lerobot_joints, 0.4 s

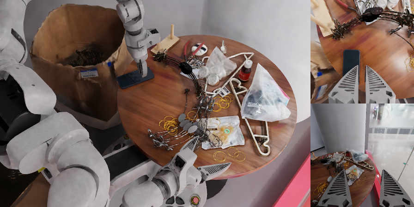R joints -163 -33 19 -164 34 -15 -28, 369 -265 212, 93 -1 -36, 0 -100 2, 119. L joints -21 48 124 -89 -141 57 35, 508 232 79, 7 -5 -100, -27 -96 3, 21. Camera -78 -486 1104, 40 44 -80, 73 -68 0
{"right_j1.pos": -162.6, "right_j2.pos": -33.0, "right_j3.pos": 19.4, "right_j4.pos": -164.2, "right_j5.pos": 34.1, "right_j6.pos": -14.7, "right_j7.pos": -28.0, "right_grip.pos": 99, "left_j1.pos": -20.8, "left_j2.pos": 47.7, "left_j3.pos": 123.6, "left_j4.pos": -89.4, "left_j5.pos": -140.5, "left_j6.pos": 56.5, "left_j7.pos": 34.9, "left_grip.pos": 17}

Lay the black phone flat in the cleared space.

{"right_j1.pos": -162.6, "right_j2.pos": -33.0, "right_j3.pos": 19.4, "right_j4.pos": -164.2, "right_j5.pos": 34.1, "right_j6.pos": -14.7, "right_j7.pos": -28.0, "right_grip.pos": 99, "left_j1.pos": -19.1, "left_j2.pos": 49.9, "left_j3.pos": 122.7, "left_j4.pos": -87.5, "left_j5.pos": -135.1, "left_j6.pos": 59.8, "left_j7.pos": 31.1, "left_grip.pos": 18}
